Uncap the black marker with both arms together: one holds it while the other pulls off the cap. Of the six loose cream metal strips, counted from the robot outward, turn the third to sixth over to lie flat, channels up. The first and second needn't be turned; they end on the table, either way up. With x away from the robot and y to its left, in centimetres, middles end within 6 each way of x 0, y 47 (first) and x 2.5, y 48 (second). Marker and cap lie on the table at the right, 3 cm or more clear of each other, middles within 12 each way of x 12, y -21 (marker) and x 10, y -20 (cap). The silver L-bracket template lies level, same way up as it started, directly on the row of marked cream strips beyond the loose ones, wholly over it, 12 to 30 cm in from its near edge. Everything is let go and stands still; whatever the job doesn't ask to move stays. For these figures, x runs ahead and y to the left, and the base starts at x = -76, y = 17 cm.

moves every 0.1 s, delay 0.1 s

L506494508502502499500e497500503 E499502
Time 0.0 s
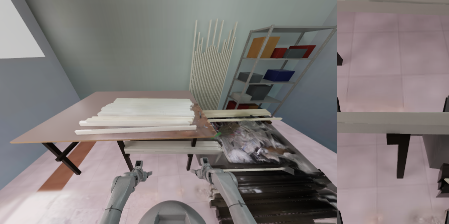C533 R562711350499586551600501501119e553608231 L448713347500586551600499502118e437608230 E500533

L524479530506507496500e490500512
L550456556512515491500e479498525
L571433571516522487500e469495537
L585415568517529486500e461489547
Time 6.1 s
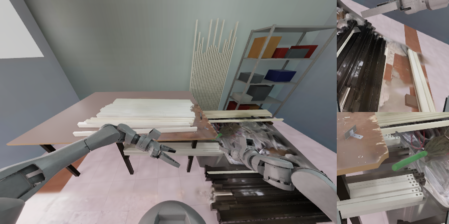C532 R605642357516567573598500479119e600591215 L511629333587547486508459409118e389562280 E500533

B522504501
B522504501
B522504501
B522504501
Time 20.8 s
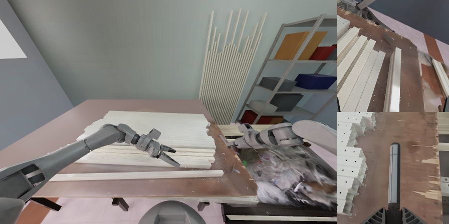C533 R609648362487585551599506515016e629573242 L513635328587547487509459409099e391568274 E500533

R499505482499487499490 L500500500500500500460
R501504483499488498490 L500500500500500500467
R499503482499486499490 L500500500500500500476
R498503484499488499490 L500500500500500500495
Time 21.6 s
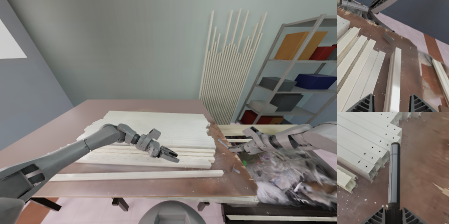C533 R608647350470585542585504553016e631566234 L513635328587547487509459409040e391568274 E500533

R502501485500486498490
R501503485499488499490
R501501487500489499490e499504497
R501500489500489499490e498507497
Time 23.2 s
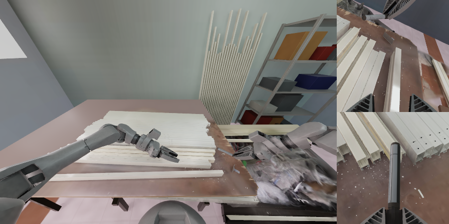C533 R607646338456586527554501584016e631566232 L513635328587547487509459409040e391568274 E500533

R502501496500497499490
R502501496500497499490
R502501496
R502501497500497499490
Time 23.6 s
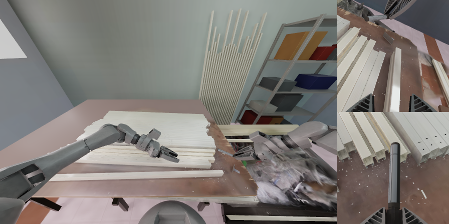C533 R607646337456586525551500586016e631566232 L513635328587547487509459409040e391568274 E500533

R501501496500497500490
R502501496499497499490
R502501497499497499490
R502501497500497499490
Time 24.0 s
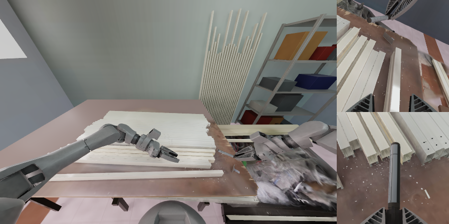C533 R607646336455586523547501588016e631565232 L513635328587547487509459409040e391568274 E500533

R502500497501497499490
R502500497
R502501497500498500490
R501501498
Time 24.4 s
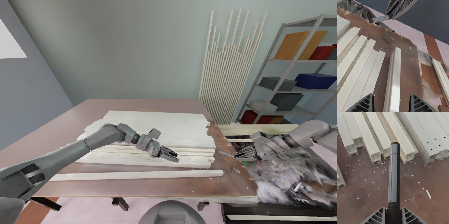C533 R607646335454586522543500590016e631565233 L513635328587547487509459409040e391568274 E500533

hold
hold
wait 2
L504499501e501500502
L514498506502501498500e506503509
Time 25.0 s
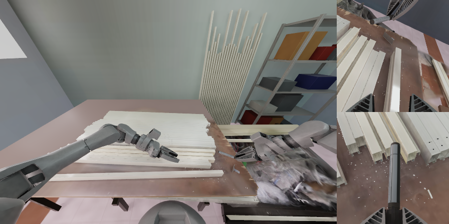C533 R607646335454586522543500590016e631565233 L514635328587547487508459409040e393569277 E500533

L529497512504502497500e513506518
L544493519507503495500e521508527
L557489522509504494500e529507535
L566487522511506494500e536502542
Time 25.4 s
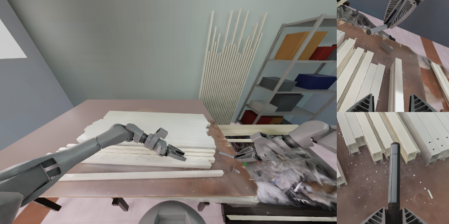C533 R607646335454586522543500590016e631565233 L530635333589543486502464407040e400570285 E500533

L574486518513508495500e543495547
L578486515515509497500e550487549
L577487510518511499500e555479548
L571490506520512501500e558471544
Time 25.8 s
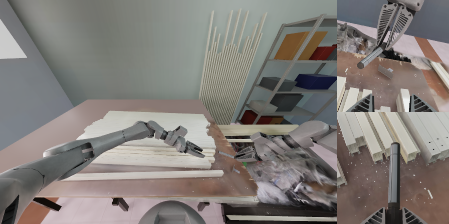C533 R607646335454586522543500590016e631565233 L559634336588543481488481402040e419567303 E500533

L563495505522513502500e559463538
L553499507523513504500e559459531
L542501511524512505500e556457523
L532502513523512506500e551458515
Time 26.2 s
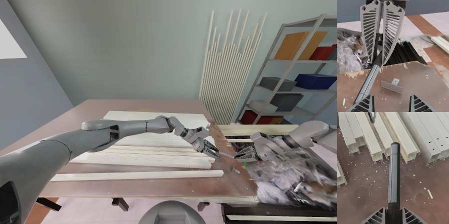C533 R607646335454586522543500590016e631565233 L581638337580557481469511406040e443552316 E500533

L522501517522511506500e544462509
L515500518519509505500e536468504
L509499516515506503500e526475501
L506497511509504501500e515485500
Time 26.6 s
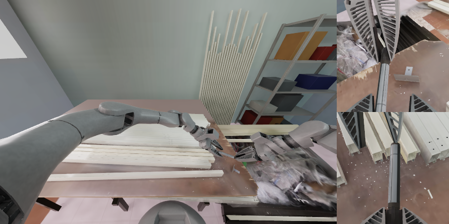C533 R607646335454586522543500590016e631565233 L585640343574566486458530414040e455541319 E500533

L504496505504502500500e507494500
L502498501
hold
hold
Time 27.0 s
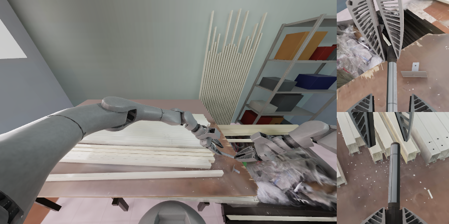C533 R607646335454586522543500590016e631565233 L586639344574566487457531415040e459540319 E500533

hold
L505504499500500500495
L509509498500500500495
L510511498
L507508498
L507508498
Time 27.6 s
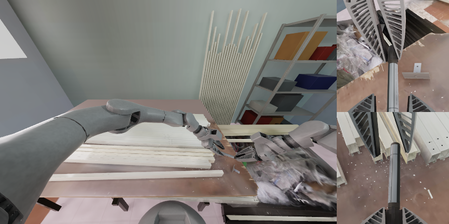C533 R607646335454586522543500590016e631565233 L589643344574566487457532415036e462542318 E500533

L508509498
L507508496
L506507497
L503505498
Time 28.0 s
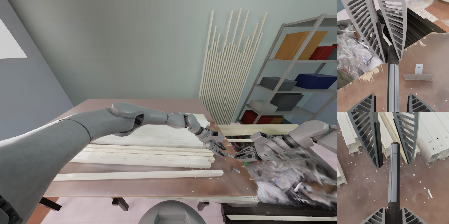C533 R607646335454586522543500590016e631565233 L592645343574566487457532415036e465544317 E500533

L502503498
L500502499499500500464
L499501499499500500464
L500500499500500500484
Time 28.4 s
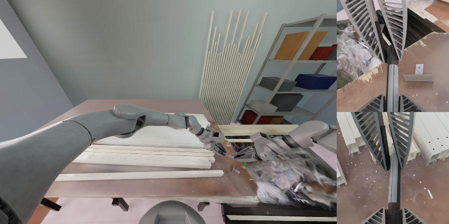C533 R607646335454586522543500590016e631565233 L592646343574566487457531415014e466545317 E500533

L500500499500500500486
L500500500500500500486
L500500500500500500486
R502500499
R504500498
R508500496
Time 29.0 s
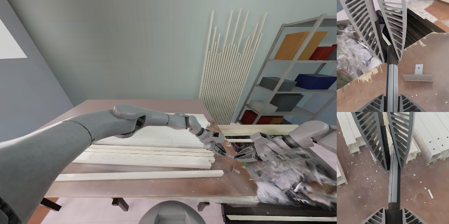C533 R607646335454586521543500590016e631565232 L592646343574566487457531415014e466545317 E500533

R510500495
R512500494e501496496
R513500492e501495496
R509501492
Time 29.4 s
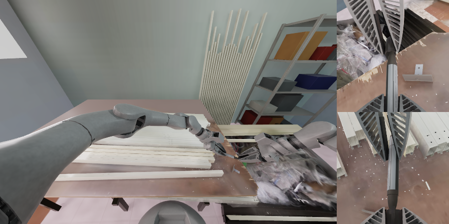C533 R613646333455587522543499590016e631565231 L592646343574566487457531415014e466545317 E500533

R508501492
R511501492
R514501491
R509500494
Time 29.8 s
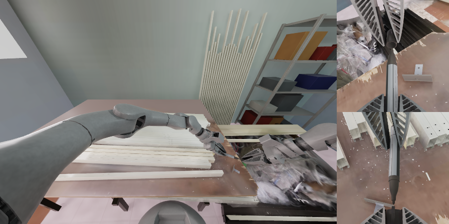C533 R617646330455586522543500590016e632564230 L592646343574566487457531415014e467545316 E500533

R504500497e502492499 L504503503498497501490
R501500498e503491499 L508507505496494501490
R499502497 L510508505495493501490
R499507500 L510508505495493501490
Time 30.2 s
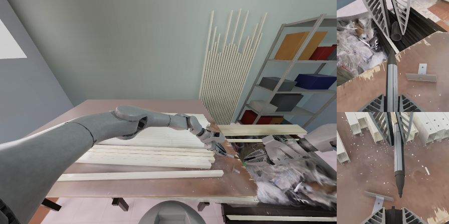C533 R618646329455587521543500590016e632563230 L594648344573567489461528412014e469546315 E500533

R499511503 L511508506495492501490
R499511505 L511508505496493501490
R499510506500501500490 L511507505496493501490
R499510506 L511507506495492500490
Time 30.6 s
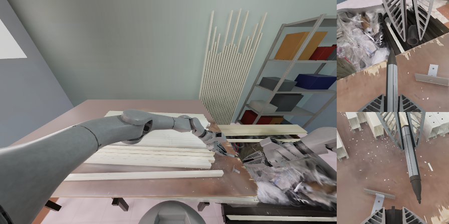C533 R618651330455587521543501590016e632562231 L598652347573568492469522407014e474549313 E500533

R500510506 L510508506495492500490
R500510507 L507510505495492501490
R500510507501501500490 L506511504495492501490
R500509507e498507503 L504511503495493501490
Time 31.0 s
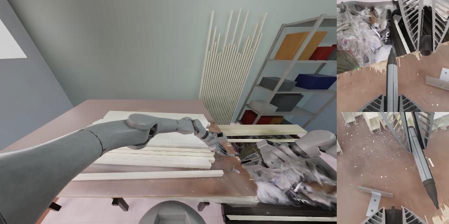C533 R617658331455587521544501590016e632563234 L601656350573568496480515403014e478552311 E500533

R499510506e498510503 L503512502495492501490
R500508509501502500490 L502513502494490501490
R502507509 L501512502493489502490
R501507506 L500511502493489502490
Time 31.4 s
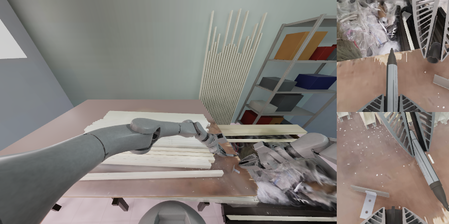C533 R617662332455587521545501589016e631565235 L601661351572569499491509401014e480555309 E500533

R500503506e496512500 L500508501493489501490e497507499
R500502506501501500490e495515499 L500507500493489501490
R498501504 L498507499496494502490
R499501502 L499504499
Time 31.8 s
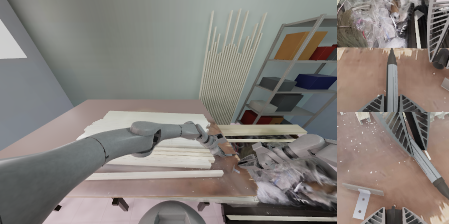C533 R617664334456587523546500589016e630568236 L601663351571571503503501400014e480556309 E500533

R499502500
L500501499
R501501500500501500518e498506498 L500501499499499500516
R501501499500501500518e498506498 L500501499499499500516
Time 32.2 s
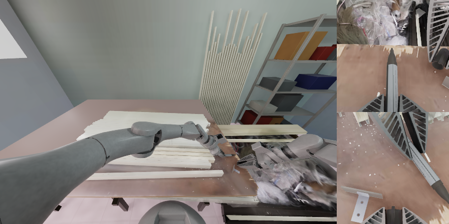C533 R617664334456587523546501589023e630569236 L601664351570571503504501400020e481556308 E500533

R499499500500500500515 L500501499499500500515
hold
hold
R500501498
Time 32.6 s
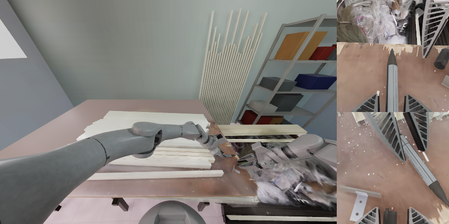C533 R617664335456587523546500589031e630570236 L601664351570571503504500400028e481556308 E500533

R500501498
R501496499 L500494498500499499500
R502491500 L499488497
R502490498 L495486499500498501500
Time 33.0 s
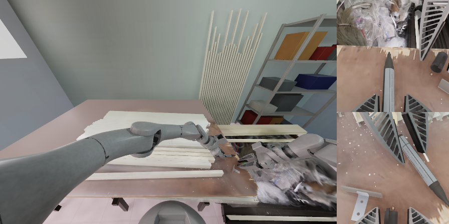C533 R618661335456587523546500589031e630569235 L601661349571570503505500400028e477556310 E500533

R501490498 L494486500500497501500
R501491497 L495486499e482498508
R501491497 L495486499501498501500
R502492497 L494490499
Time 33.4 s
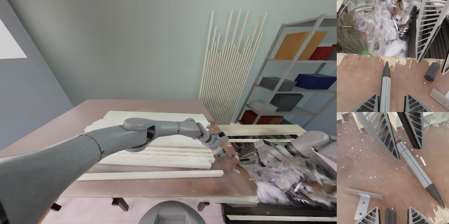C533 R618657334456587523546500589031e630568235 L601655348571570505507500400028e471555313 E500533

R502490498 L495494496500496501500
R502487499 L496496496500494500500
R502487500 L496500492499495501500
R502488499 L496501492499495501500
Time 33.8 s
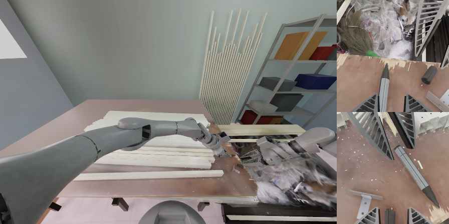C533 R619652334456587523546500589031e631567234 L600653346570571510514500401028e466556314 E500533

R502486500 L496500492500495501500
R502486499 L496500491500495501500
R502487499 L497500492500494501500
R502493499 L497501495500496501500
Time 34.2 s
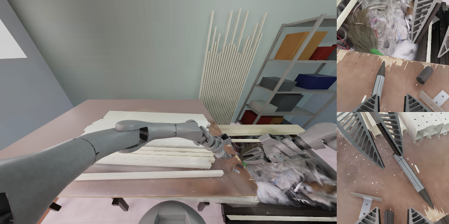C533 R620646334456587522546501589031e631566234 L599653343569571515521501402028e464559313 E500533

R501498499e502493499 L497501491499495501500
Re502492499 L496500489499492500500
L496501484499492501500
L496502484499492501500
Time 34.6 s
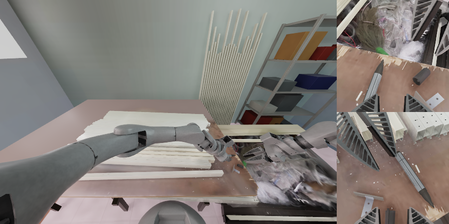C533 R620647333456587522546501589031e632564234 L598652339567571521530500405028e462563312 E500533

R500498503 L498501489500495501500
R500498503 L497502489500495501500
R500499502 L497500488500492501500
L498501483499491500500
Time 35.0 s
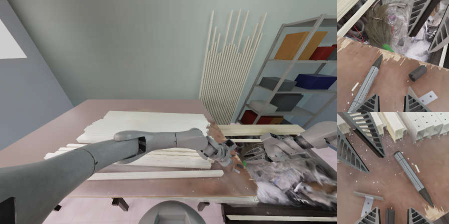C533 R620646334456587522546501589031e632564234 L597652336564572528540501408028e462569309 E500533

L498501482499492500500
L499501488499495501500
L500500489499496501500
L499499490500494500500
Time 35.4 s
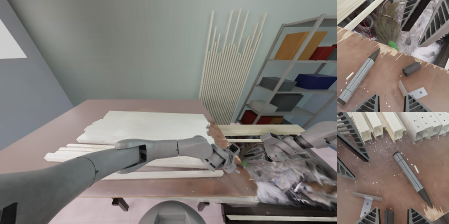C533 R620646334456587522546501589031e632564234 L596652330560572535550500413028e463576305 E500533

L499499487500494500500
L500499488499494500500
L500498491499495500500
L501498492500495500500
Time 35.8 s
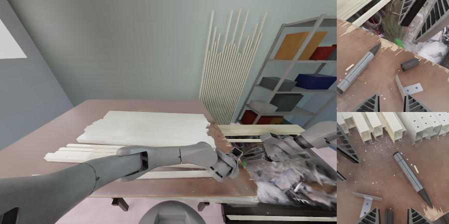C533 R620646334456587522546500589031e632564234 L596652326556573539556501417028e465580302 E500533

Re501495499 L501498494500496499500
Re501495499 L501498493499497499500
L499499494500497500500
L500499495500497500500
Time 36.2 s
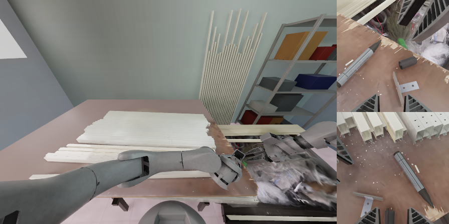C533 R620646334456587522546501589031e632563234 L595652324555573542560500420028e466583299 E500533

L501499494500497500500
L501499495500497500500e504512488
L501499494e503513488
L499500495500498500500
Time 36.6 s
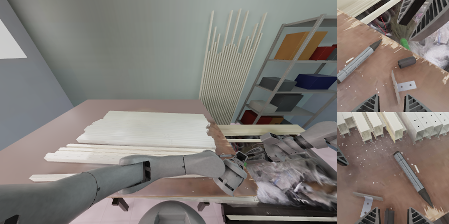C533 R620646334456587522546501589031e632563234 L596651322554573543563500422028e467586296 E500533

L499500498
L499500498500498501500
L499499500e505522473
L499505490499499501500
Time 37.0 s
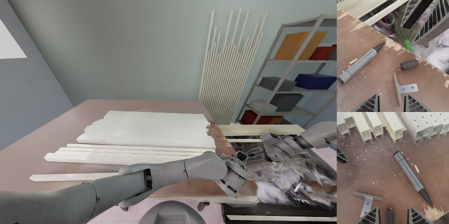C533 R620646334456587522546501589031e632563234 L595651322552573545565500424028e468591290 E500533

L500502494
L499500498501498500500
L499499500e504512482
L499500496
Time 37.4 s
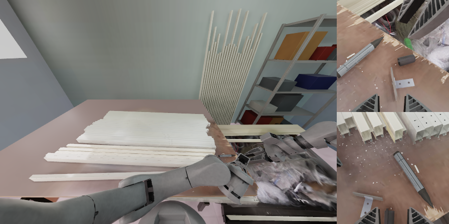C533 R620646334456587522546501589031e632563234 L595651321551573546567500426028e470596283 E500533

L500500495500499501500
Le506508484
L499501498500498500500
L499502497
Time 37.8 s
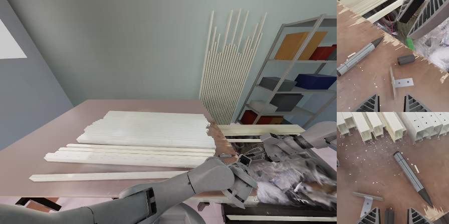C533 R620646334456587522546501589031e632563234 L595651319550573546568500427028e472599278 E500533

hold
L499499503e502502494
L499499504e502502495
hold
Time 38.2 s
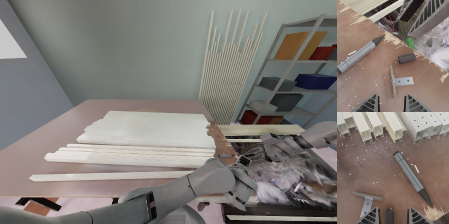C533 R620646334456587522546501589031e632563234 L595651319550573547569500427028e472600276 E500533

hold
hold
L503503504
L506506508
L508507510
